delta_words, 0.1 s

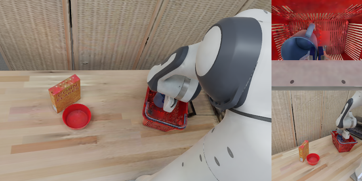R 313 700 452, 1 100 0, -22 0 -97, 5. Camera 806, 20 81 55, 97 -24 0

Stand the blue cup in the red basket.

R right 1 down 6 tipaway 0 close 5
